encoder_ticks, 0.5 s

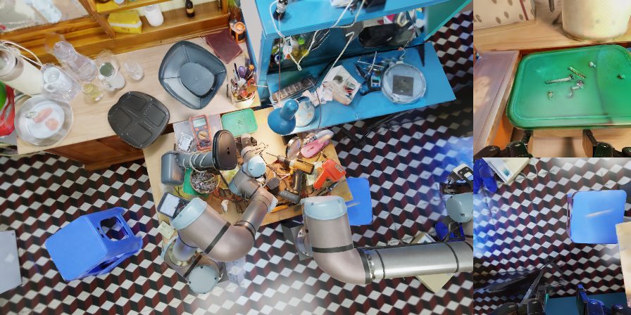R joints -7 -102 93 -89 -78 -85, 133 -716 400, 20 -16 -97, 20 97 -12, 37. L joints 37 -61 119 -171 -55 -222, 581 -39 46, 64 10 -76, 0 -99 -13, 59. Camera 258 53 1395, 17 -4 -98, -25 -97 0
1965,890,3109,1032,1162,1083,37,2465,1358,3403,103,1425,-480,59

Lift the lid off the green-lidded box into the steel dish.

1965,890,3109,1032,1162,1083,38,2449,1361,3376,183,1476,-479,60
